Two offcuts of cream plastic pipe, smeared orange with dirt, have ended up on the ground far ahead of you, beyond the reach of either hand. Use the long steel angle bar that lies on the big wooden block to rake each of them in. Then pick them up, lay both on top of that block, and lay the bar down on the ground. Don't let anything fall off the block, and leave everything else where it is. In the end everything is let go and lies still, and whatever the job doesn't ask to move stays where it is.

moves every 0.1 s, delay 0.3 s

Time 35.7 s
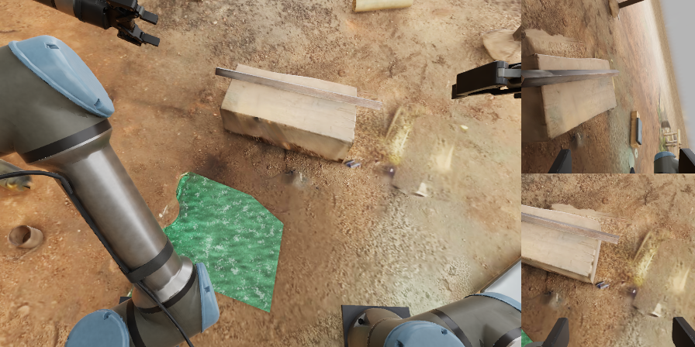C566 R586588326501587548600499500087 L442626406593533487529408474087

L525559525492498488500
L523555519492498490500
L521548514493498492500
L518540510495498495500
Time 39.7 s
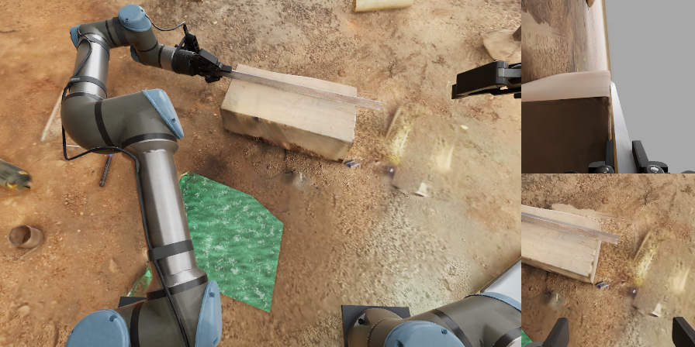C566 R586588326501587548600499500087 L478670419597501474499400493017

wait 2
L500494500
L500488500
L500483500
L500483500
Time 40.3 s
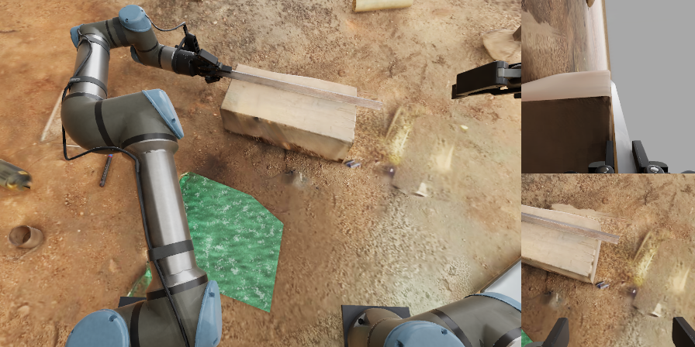C566 R586588326501587548600499500087 L478670419597501474499400493017

L500483500
L500483500
L500488500
L500494500
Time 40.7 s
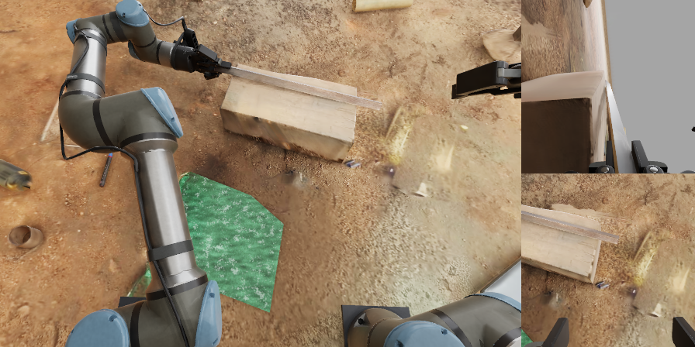C566 R586588326501587548600499500087 L478666419597501474499400493017

hold
hold
hold
hold
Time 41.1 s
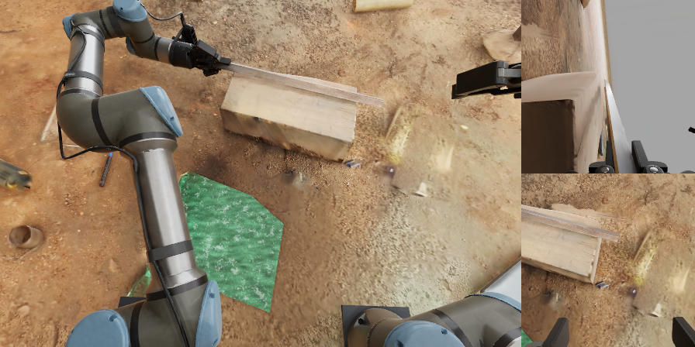C566 R586588326501587548600499500087 L478662419597501474499400493017

L500494500499498501490
L500489500498495502490
L500485501498493503490
L499485501497493503490
L499485501498493504490
L499485501497492504490
L500486501498492504490
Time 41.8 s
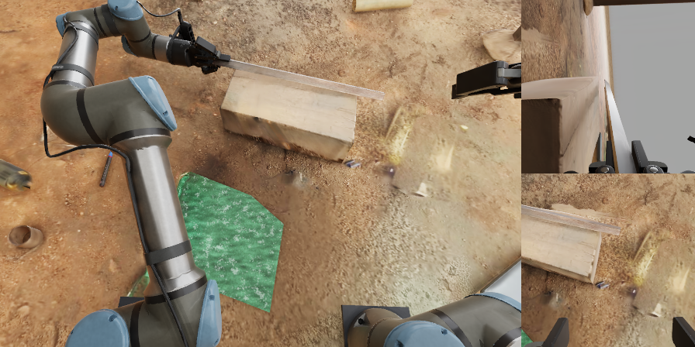C566 R586588326501587548600499500087 L478659419598503480502400495017

L500486502498492503490
L500486501499491504490
L499485502499490504490
L499485502499490505490
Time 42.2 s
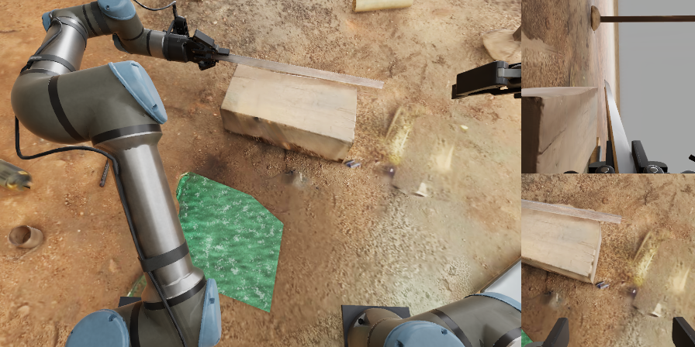C566 R586588326501587548600499500087 L478653419599507489507400498017

L499486503499490505490
L500486502499489505490
L500486503499489505490
L500486503499488505490
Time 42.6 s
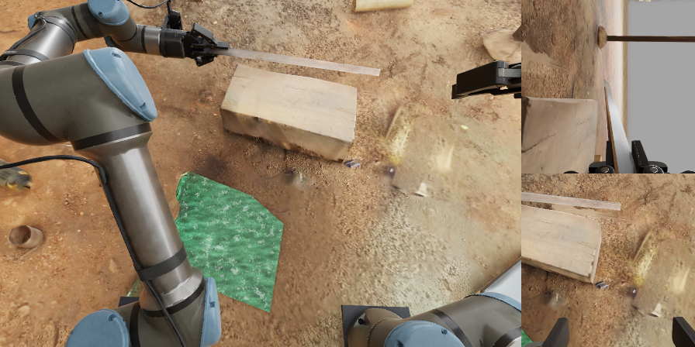C566 R586588326501587548600499500087 L477648420599513501513401500017

L500487504499487505490
L501488503499485504490
L501488504499484503490
L501491504499485502490
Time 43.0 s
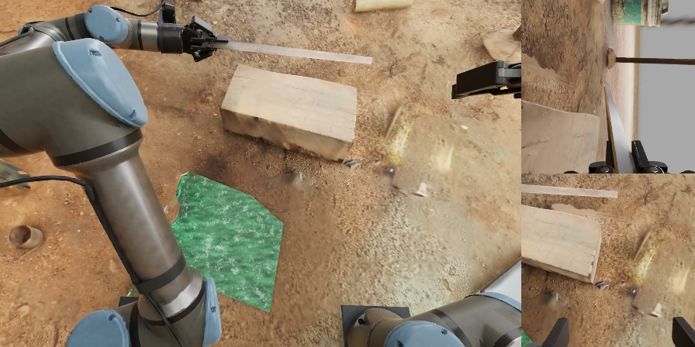C566 R586588326501587548600499500087 L478643421597520515520402504017

L502492502499488501490
L503492502499486501490
L503491503499483501490
L504491504499479501490
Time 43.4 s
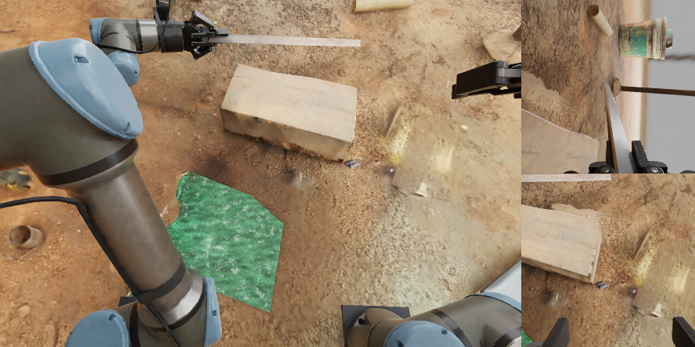C566 R586588326501587548600499500087 L478640423592524532523403508017

L504493504498478501490
L504494504498478501490
L503494504498480501490
L503491504499480501490
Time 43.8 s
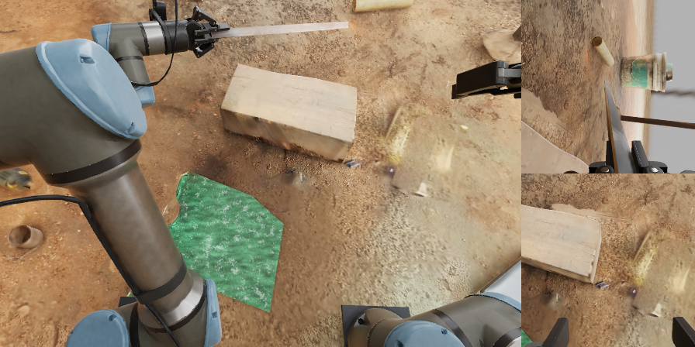C566 R586588326501587548600499500087 L479636424582526551522403514016

L503491504499480501490
L503491504499479502490
L502494502500487501490
L501497500500494501490
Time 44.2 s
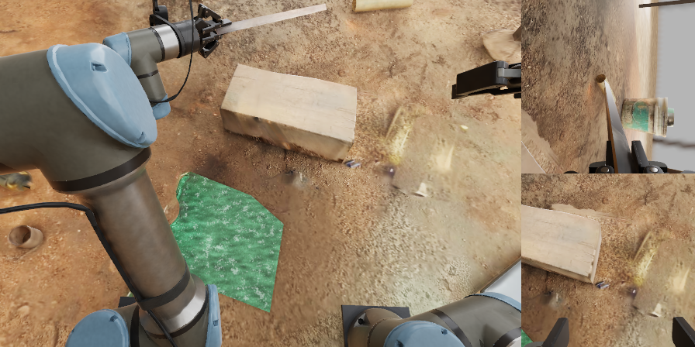C566 R586588326501587548600499500087 L479633426565529570519404522016

hold
hold
hold
hold
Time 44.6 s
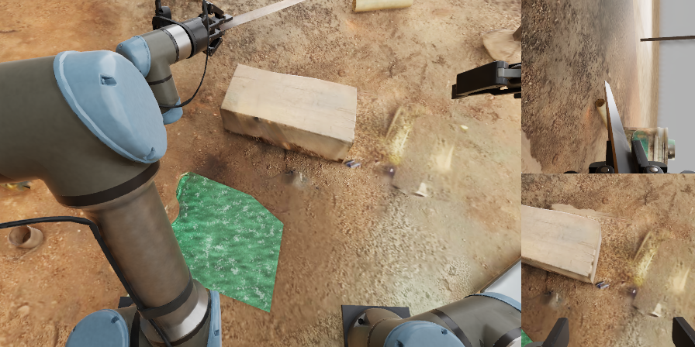C566 R586588326501587548600499500087 L480631427554530579517405525016

L502500502
L506501510
L513502522499499499490
L520505534498498499490
L529506543497497499490
L537508549497497499490
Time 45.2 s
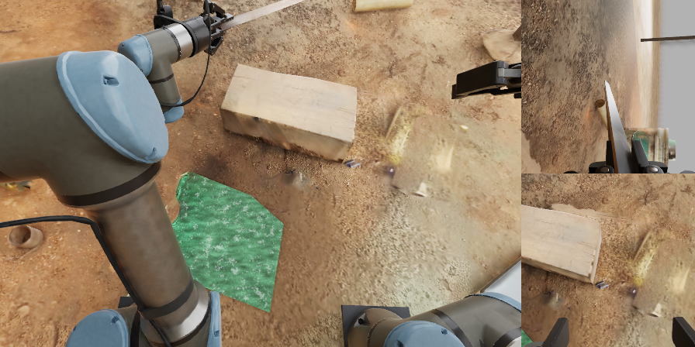C566 R586588326501587548600499500087 L481631429554530579517405525017

L547509553496496499490
L555509553496495498490
L565509552496495498490
L572510548497495498490
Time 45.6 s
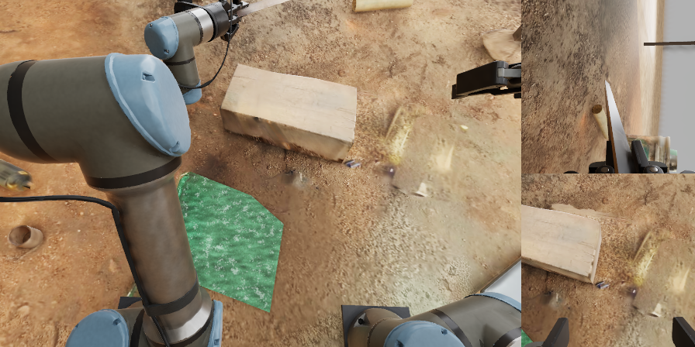C566 R586588326501587548600499500087 L493633444551532580515405528017

L579511542497495498490
L583511534498494497490
L587511525498494497490
L587511516498494497490
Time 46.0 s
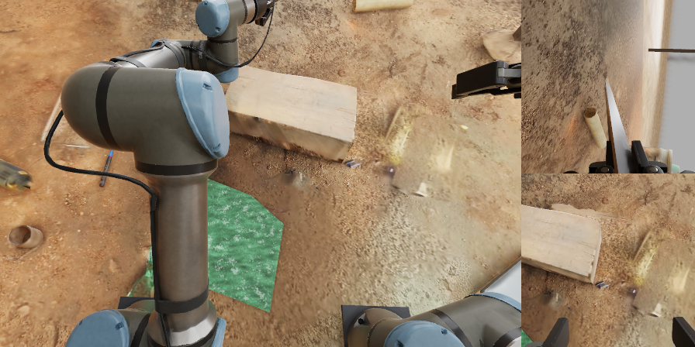C566 R586588326501587548600499500087 L516636463547534581511406533016

L585510507498495497490
L580511499499495496490
L574509492499495496490
L566509488499495496490
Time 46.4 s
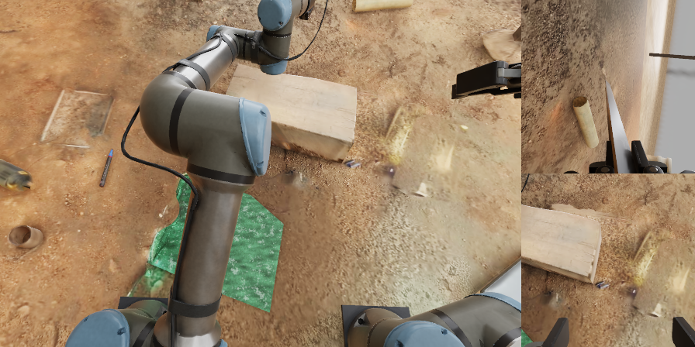C566 R586588326501587548600499500087 L548638471542534584505407536016

L556508485499496497490
L545506486500497498490
L532506488500498498490
L520503492
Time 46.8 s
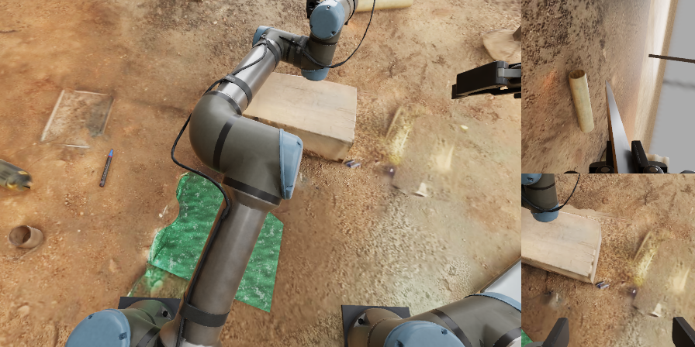C566 R586588326501587548600499500087 L575641468539533586498407537016

L508504496
L502503499
L499503501
L499503501
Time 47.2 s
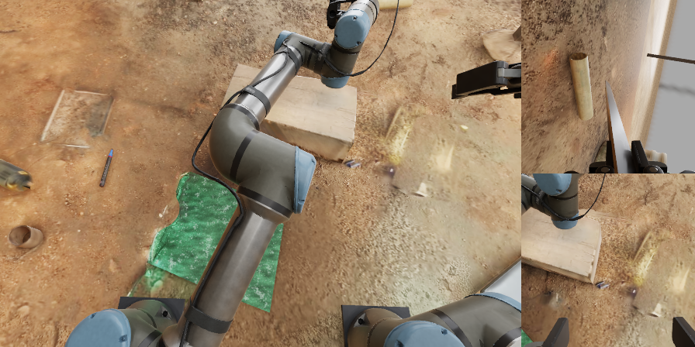C566 R586588326501587548600499500087 L586642464538532587495407536016

L499502501
hold
hold
hold
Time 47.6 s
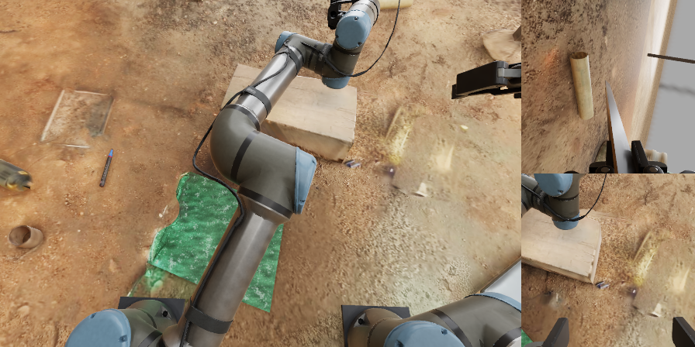C566 R586588326501587548600499500087 L586642464538532587495407536016

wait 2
L499506500
L499511500499500500490
L498516500498500499490
L498516500
L498517500
L498516500499500499490
L498516500
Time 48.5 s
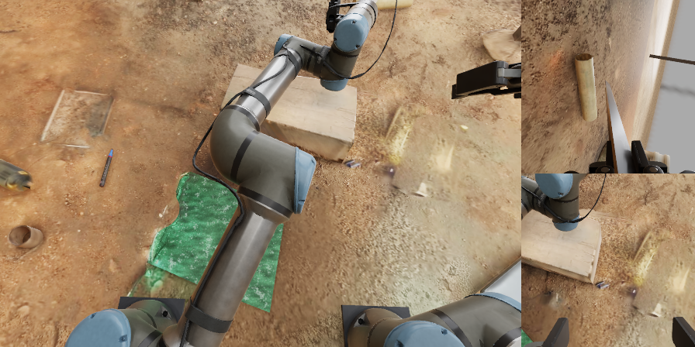C566 R586588326501587548600499500087 L585646464538533586495408538016

L498516500498500499490
L499514499
L499513498498500499490
L500509493
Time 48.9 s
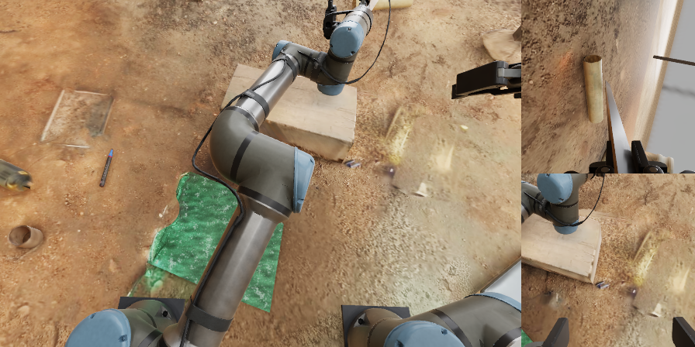C566 R586588326501587548600499500087 L584651465538534586493408539016

L500504488
L502497484
L503495484
L503495484
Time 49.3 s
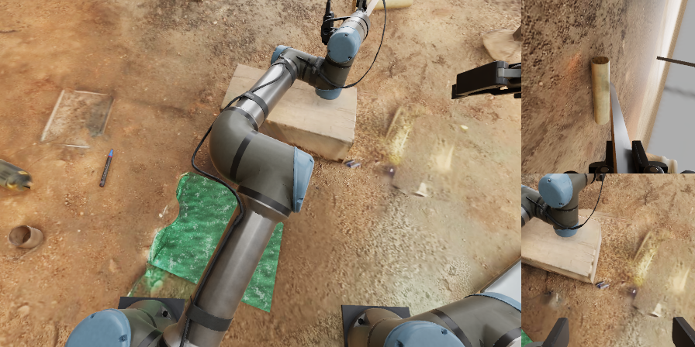C566 R586588326501587548600499500087 L584655463538535586493409541017

L502496484
L502496484
L502495484
L503495484
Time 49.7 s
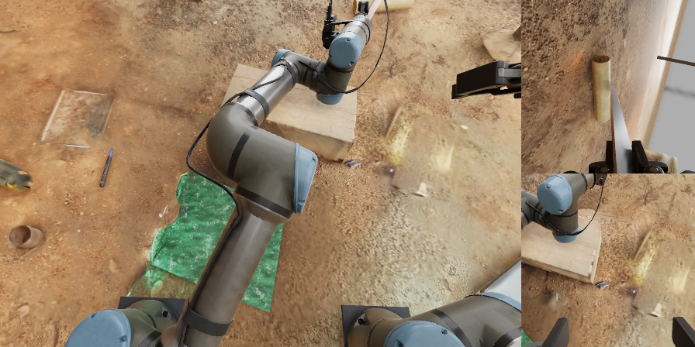C566 R586588326501587548600499500087 L584654458538535586493409541017

L503496484
L503496484
L502495483
L502495483
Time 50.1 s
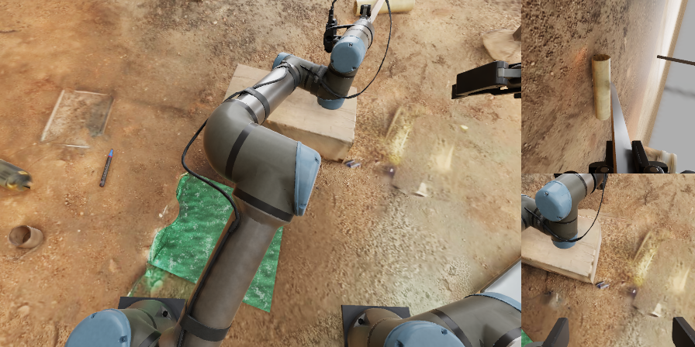C566 R586588326501587548600499500087 L584653453538535586493409541017

L502496484
L502496484
L502496484
L502495483
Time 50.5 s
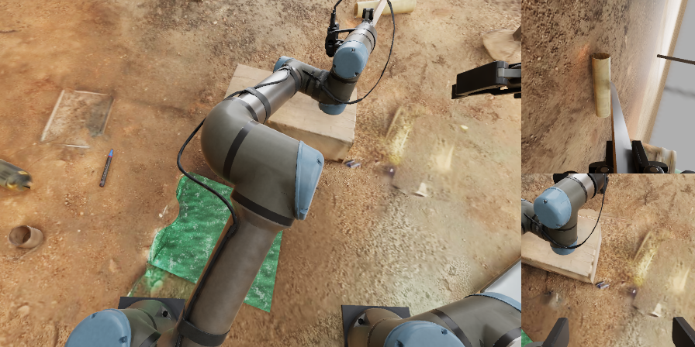C566 R586588326501587548600499500087 L585652447538535586493409541017

L503495484
L503495484
L502496484
L502495483
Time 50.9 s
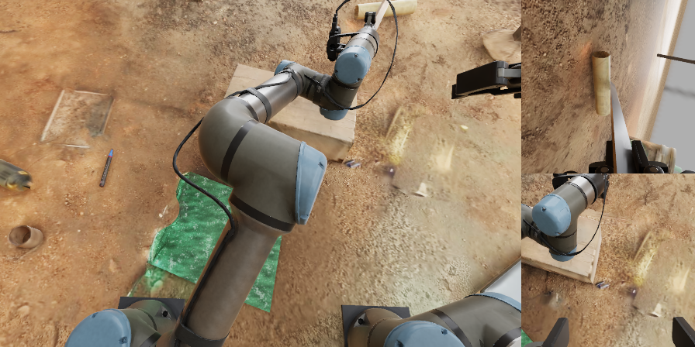C566 R586588326501587548600499500087 L585651443538535586493409541017

L502495483
L502496484
L502496484
L502497484
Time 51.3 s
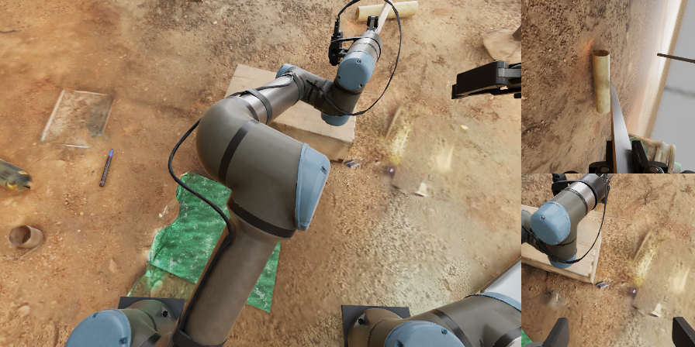C566 R586588326501587548600499500087 L586650436538535586493409541017

L502497483
L502498484
L502498485
L502499489
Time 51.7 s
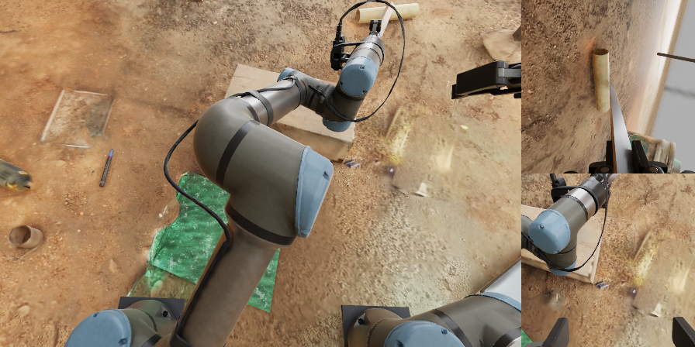C566 R586588326501587548600499500087 L586649431538535586493409541017

L502499489
L502498490
L501498489
L501495491
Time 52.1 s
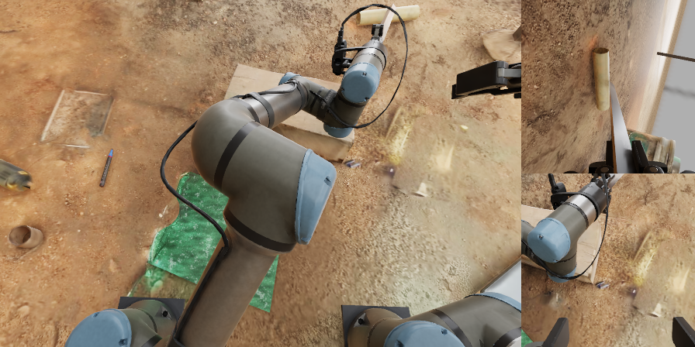C566 R586588326501587548600499500087 L587649427538535586493409540017

L501491492
L501487495501500501490
L501485497
L501484499502500501490
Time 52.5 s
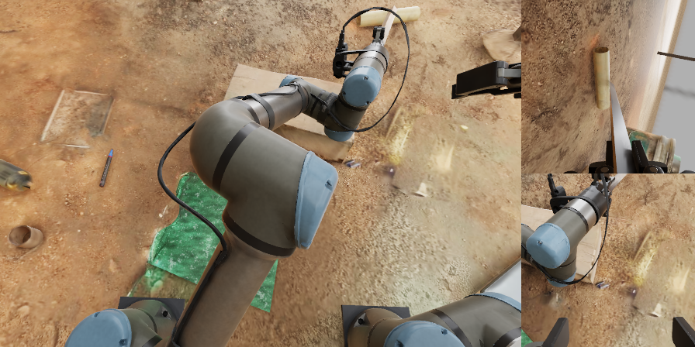C566 R586588326501587548600499500087 L587648424538535586493409541017

L501481499
L501485499
L501490499
L500495499
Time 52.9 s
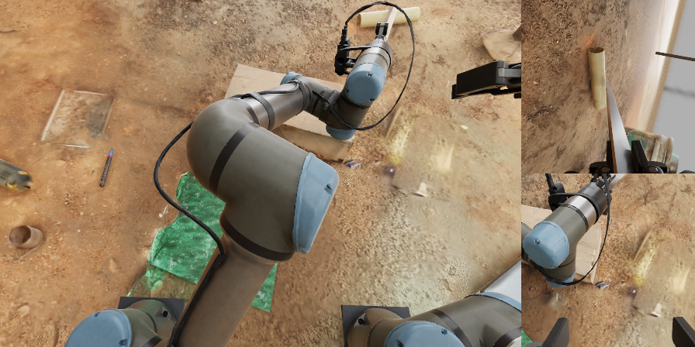C566 R586588326501587548600499500087 L587644423538535586493409540016

L500496499
L500496499
L501496499
L500497499
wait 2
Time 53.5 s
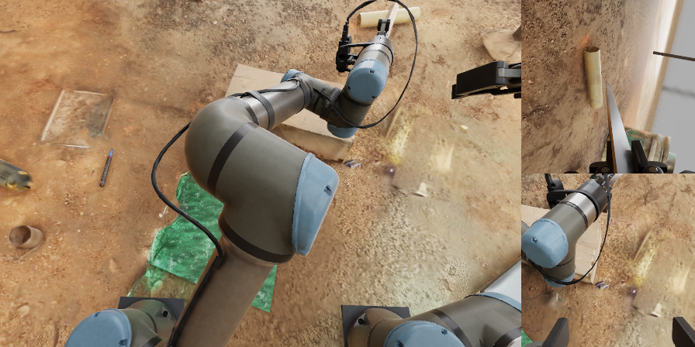C566 R586588326501587548600499500087 L587641423538534586493408539016

hold
hold
L501503508
L502509527499500499490
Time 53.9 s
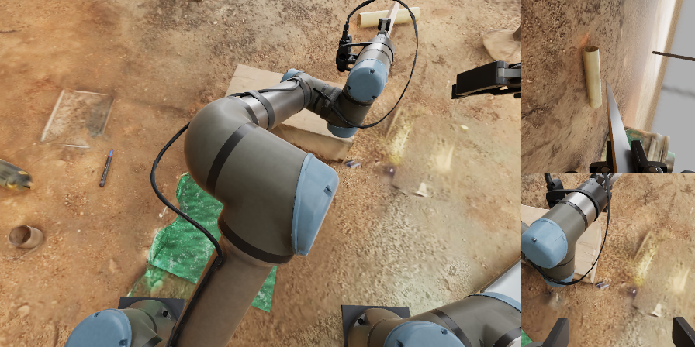C566 R586588326501587548600499500087 L587641423538534586493408539016

L502518549498500498490
L498527561496499498490
L496528557496499499490
L495521540496499499490
L497512519
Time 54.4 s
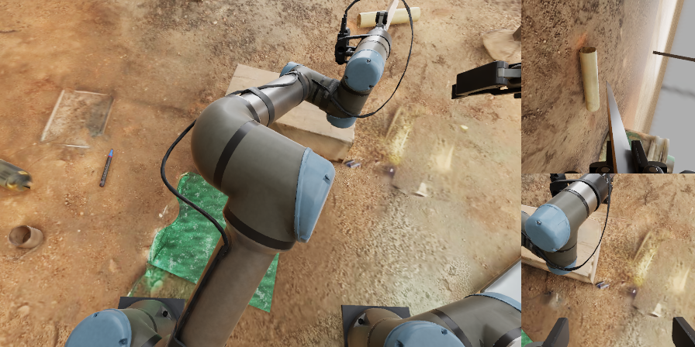C566 R586588326501587548600499500087 L588643434538534586492409540016

L499506505
L500504501
L500504500
L500504500
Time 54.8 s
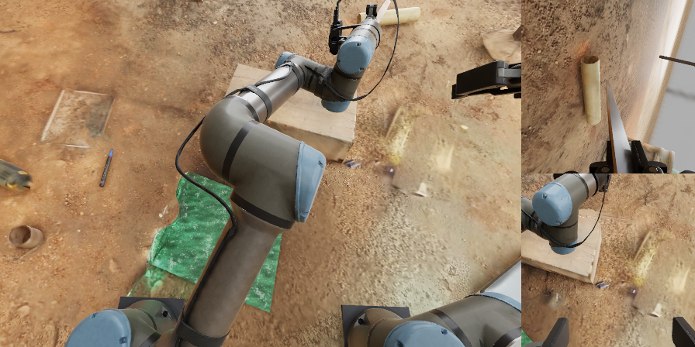C566 R586588326501587548600499500087 L586649446538536585490410543016

L500504500
L500503500
L500502500
hold
hold
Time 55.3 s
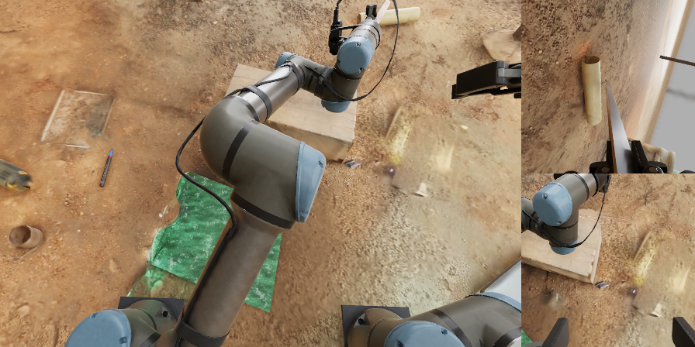C566 R586588326501587548600499500087 L586649446538537585490410543016

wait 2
L500506499
L500511498
L500515497
L500515497501501501490
L500513496
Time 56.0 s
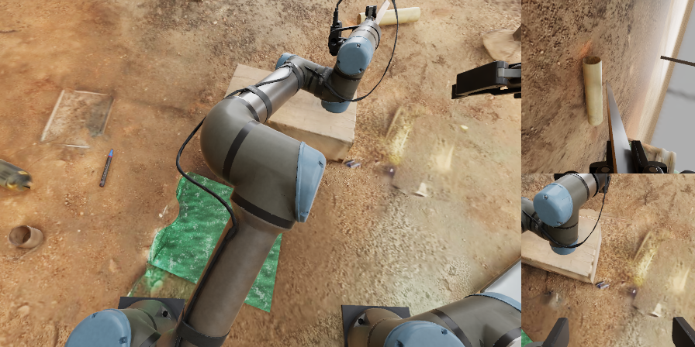C566 R586588326501587548600499500087 L586651446538537585490410543016

L500512494
L500507490
L501503486
L502498484
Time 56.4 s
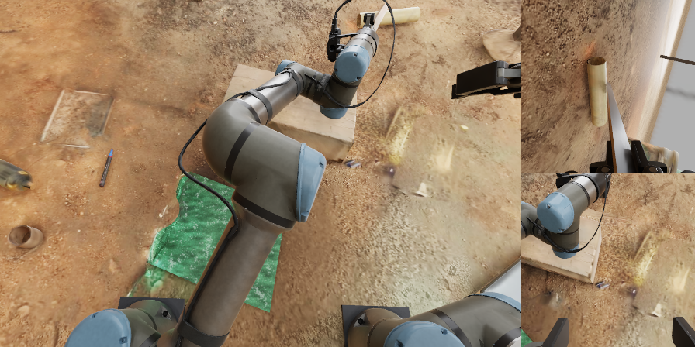C566 R586588326501587548600499500087 L586655445538536585491410542016

L502495484
L502495485
L502496485
L502496485
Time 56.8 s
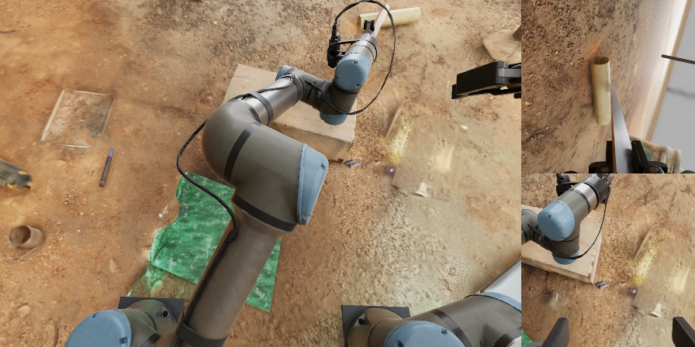C566 R586588326501587548600499500087 L586656441538536585491410542017

L502495484
L502495484
L502495484
L502496485
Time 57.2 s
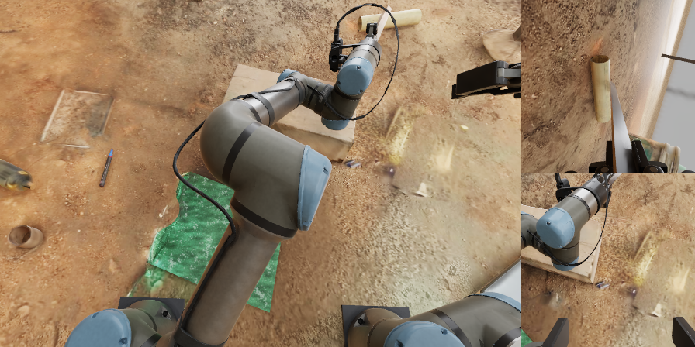C566 R586588326501587548600499500087 L587655436538536585491410542017

L501496485
L501496485
L502496484
L502496484
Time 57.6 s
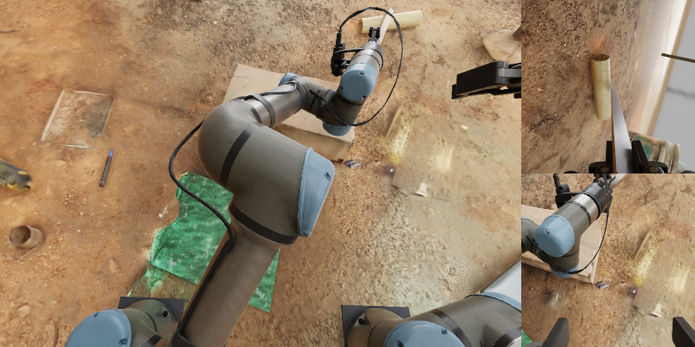C566 R586588326501587548600499500087 L587654430538536585491410542017

L502495484
L501495484
L501496485
L501496485
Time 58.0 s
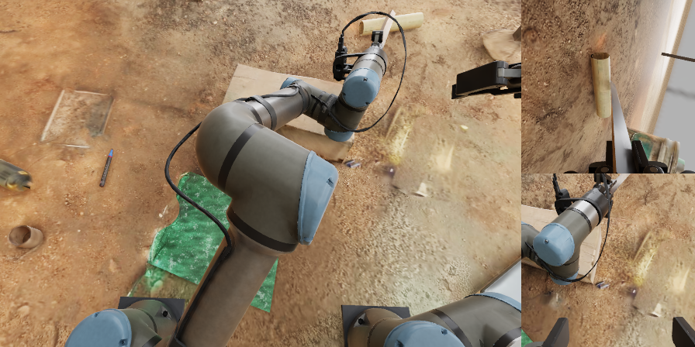C566 R586588326501587548600499500087 L588653425538536585491410542017

L502496485
L502495484
L502495484
L501495484
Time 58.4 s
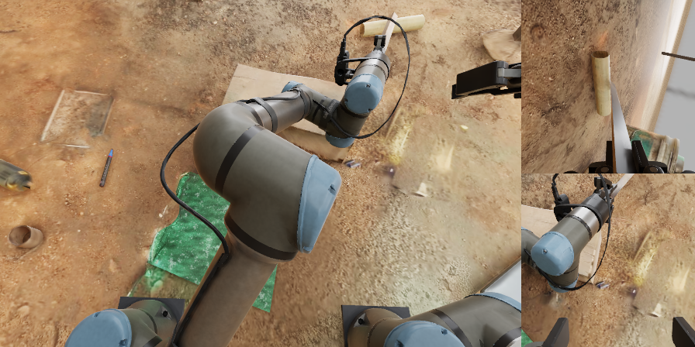C566 R586588326501587548600499500087 L588652420538536585491410542017

L501495485
L501496485
L502496485
L502496484
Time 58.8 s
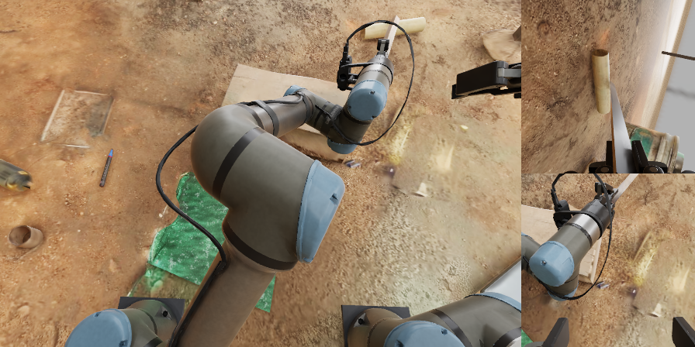C566 R586588326501587548600499500087 L589651415538536585491410543017

L501495484
L501496484
L501497485
L502497485
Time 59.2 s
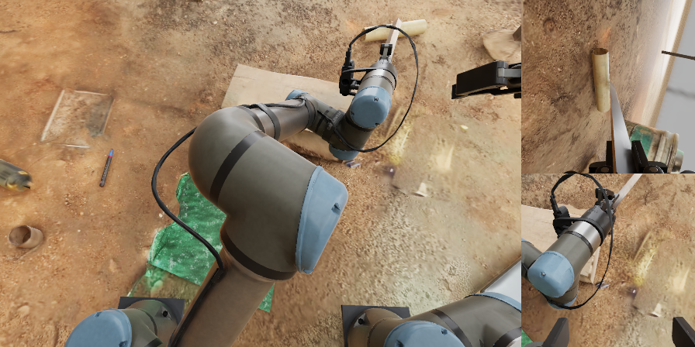C566 R586588326501587548600499500087 L590649409538536585491410542016

L502498484
L502498484
L501499485
L501499489
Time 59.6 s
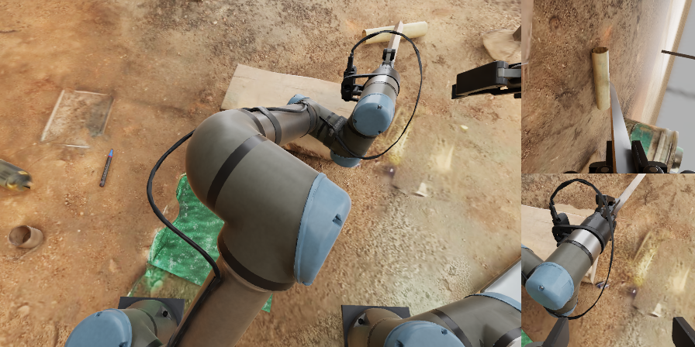C566 R586588326501587548600499500087 L590648404538536585491410542016

L501499490
L501498491
L501498490
L500495492
